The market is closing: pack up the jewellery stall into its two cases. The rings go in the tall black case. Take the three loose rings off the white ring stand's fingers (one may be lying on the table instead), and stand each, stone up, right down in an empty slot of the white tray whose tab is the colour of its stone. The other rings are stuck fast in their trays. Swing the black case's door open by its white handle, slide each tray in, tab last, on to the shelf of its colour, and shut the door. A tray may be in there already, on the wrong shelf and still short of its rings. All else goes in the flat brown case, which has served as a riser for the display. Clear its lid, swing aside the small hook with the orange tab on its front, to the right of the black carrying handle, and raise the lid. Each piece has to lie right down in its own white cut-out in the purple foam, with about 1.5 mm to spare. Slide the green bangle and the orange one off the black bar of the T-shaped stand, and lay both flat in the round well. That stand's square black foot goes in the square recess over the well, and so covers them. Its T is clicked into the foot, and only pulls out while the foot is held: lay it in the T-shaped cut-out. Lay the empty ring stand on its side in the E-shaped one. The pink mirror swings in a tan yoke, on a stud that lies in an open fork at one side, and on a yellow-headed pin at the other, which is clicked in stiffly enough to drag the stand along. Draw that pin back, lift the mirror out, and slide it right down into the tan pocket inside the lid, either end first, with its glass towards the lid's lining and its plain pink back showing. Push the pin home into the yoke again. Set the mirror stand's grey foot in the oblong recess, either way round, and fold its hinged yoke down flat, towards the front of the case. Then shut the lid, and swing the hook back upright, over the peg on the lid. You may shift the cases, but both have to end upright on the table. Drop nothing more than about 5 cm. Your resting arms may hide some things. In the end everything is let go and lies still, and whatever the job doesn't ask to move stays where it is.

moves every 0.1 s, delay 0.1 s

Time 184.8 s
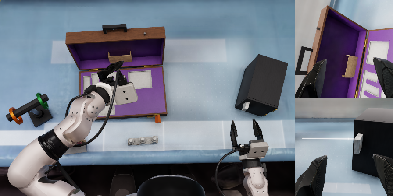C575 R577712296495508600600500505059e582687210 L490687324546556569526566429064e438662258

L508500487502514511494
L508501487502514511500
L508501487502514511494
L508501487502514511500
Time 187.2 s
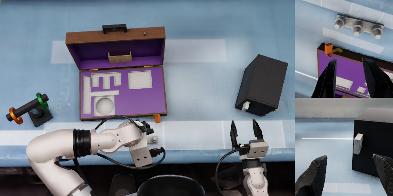C575 R577712296495508600600500505059e582687210 L500712288514597522406520472035e447662269

L502510491501510509500
L504511490501511509500
L502508493501509507500
L502506495501508506500e510495507
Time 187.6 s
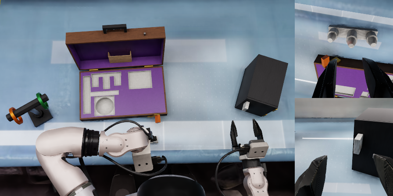C575 R577712296495508600600500505059e582687210 L500716285506598521402510482035e451663272

L502506496501507505500e510493506
L502507495500506505500
L502508493499506505500
L502506494500506505500
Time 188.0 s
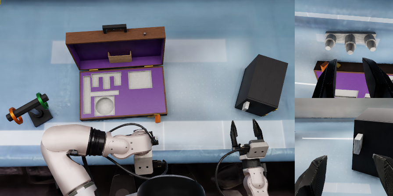C575 R577712296495508600600500505059e582687210 L501719283502598521401504488035e454662274

L502505497500506504500
L501502499501504502500
L501500500501503501500e504494502
Le503494502
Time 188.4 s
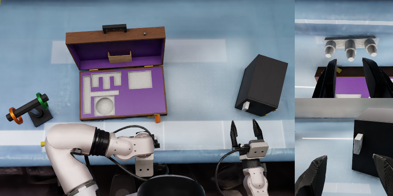C575 R577712296495508600600500505059e582687210 L501720282499598521400501491035e456663275

hold
L501501497
L502500498
hold
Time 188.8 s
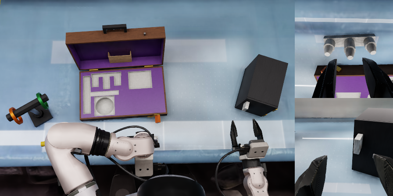C575 R577712296495508600600500505059e582687210 L501720282499598522400501492035e456662275

hold
hold
hold
hold
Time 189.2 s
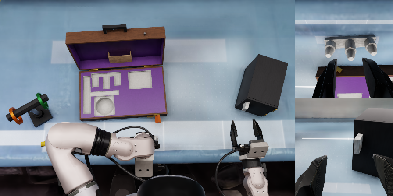C575 R577712296495508600600500505059e582687210 L501720282499598521400501494035e457662275

L499505502
L498510503500499500500
L498513504
L498512504
L498509504
L499508503
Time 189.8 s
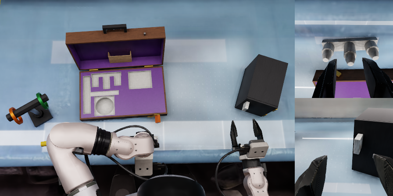C575 R577712296495508600600500505059e582687210 L501724282499598521400500493035e457663275

L500509503
L500509502
L499508502
L499505502500499500466
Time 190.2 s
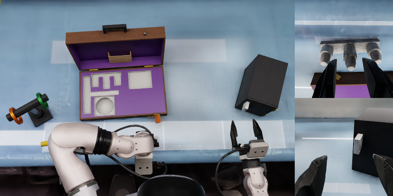C575 R577712296495508600600500505059e582687210 L501727283499598521400500493035e457665276

L499503501500499500466
L499502500500500500480
L500502500500500500481
L500502500500500500481
L499502500500500500481
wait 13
L500491500
L500481500
L501473503501495496490
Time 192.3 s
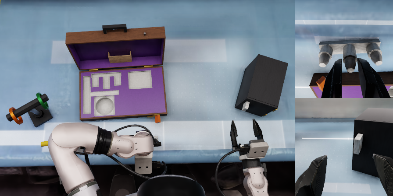C575 R577712296495508600600500505059e582687210 L500726284499598521400500493020e457664275

L504472505501491492490
L504478508501487489490
L505484509501487489490
L504488509502487489490
